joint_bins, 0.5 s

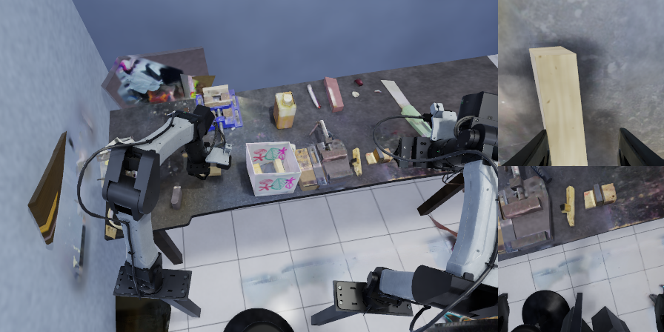R joints -13 77 99 -85 -7 -10, 275 -350 311, 48 3 -88, 0 -100 -3, 98. L joints -15 111 82 -61 4 71, 345 207 57, -1 -6 -100, -100 -7 2, 45. Camera -142 26 927, 51 3 -86, 7 -100 0

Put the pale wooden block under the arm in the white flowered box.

128 128 128 128 128 128 255 127 125 123 130 128 127 119
